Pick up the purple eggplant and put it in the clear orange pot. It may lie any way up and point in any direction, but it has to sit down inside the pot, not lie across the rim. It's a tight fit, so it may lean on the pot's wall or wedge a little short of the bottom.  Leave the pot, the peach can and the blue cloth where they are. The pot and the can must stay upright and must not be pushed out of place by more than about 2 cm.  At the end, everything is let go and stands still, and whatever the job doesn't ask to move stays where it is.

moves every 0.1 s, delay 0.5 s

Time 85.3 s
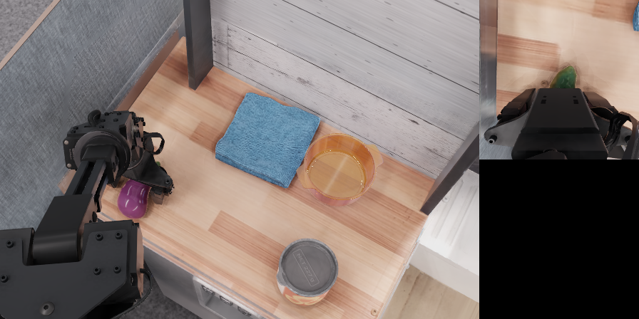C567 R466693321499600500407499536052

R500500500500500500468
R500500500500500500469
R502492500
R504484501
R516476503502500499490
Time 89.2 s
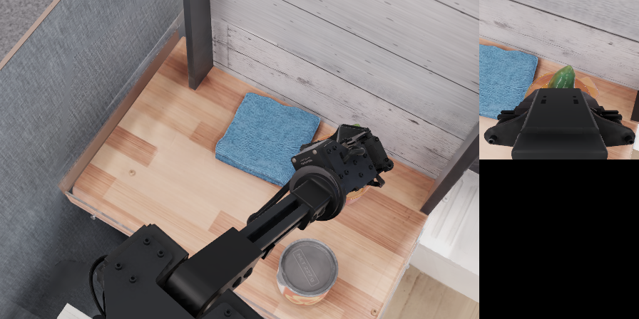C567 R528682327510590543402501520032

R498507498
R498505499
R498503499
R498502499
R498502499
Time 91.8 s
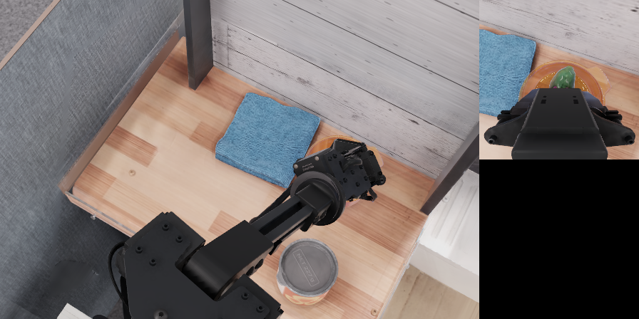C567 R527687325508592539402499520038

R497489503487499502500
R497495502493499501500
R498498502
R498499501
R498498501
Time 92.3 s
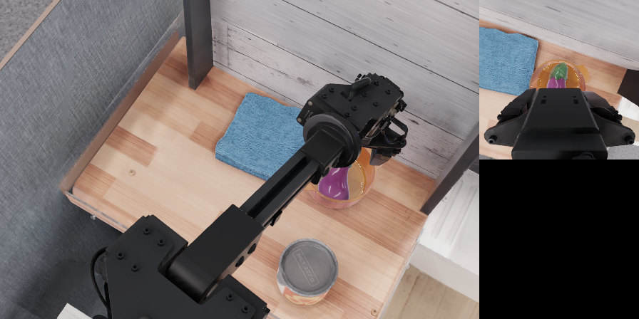C567 R528671324502600510402500520051

R498498501
R498498501
R498499501
hold
hold
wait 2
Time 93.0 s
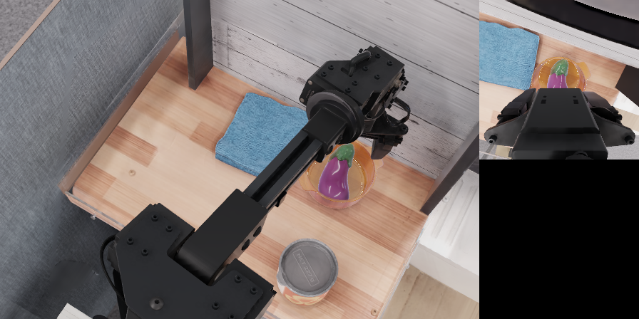C567 R527670325500600501402500519051

hold
hold
hold
hold
hold
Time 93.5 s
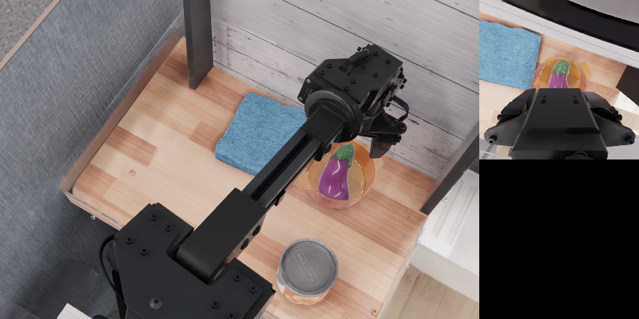C567 R527669325500600501402500519051

hold
hold
hold
hold
hold
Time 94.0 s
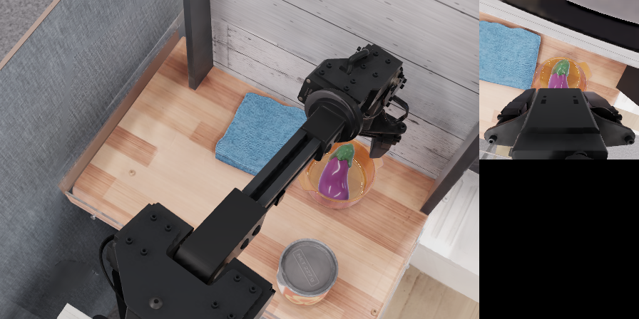C567 R527669325500600501402500519051

done
